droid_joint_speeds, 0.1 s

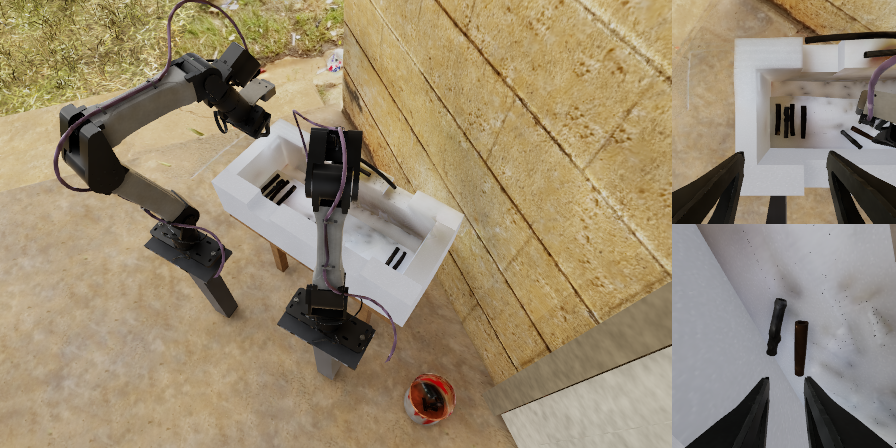R joints 25 115 69 -57 -16 -34, 248 -48 466, -31 15 -94, 78 -53 -34, 25. L joints -12 71 68 -61 -3 -6, 280 158 669, 42 -4 -91, -10 -100 0, 60. Camera -252 -374 1401, 45 26 -85, 50 -87 0

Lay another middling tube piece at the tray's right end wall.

[-0.02, 0.10, -0.11, 0.19, 0.00, -0.02, 0.71, 0.00, 0.00, 0.00, 0.00, 0.00, 0.00, 0.33]
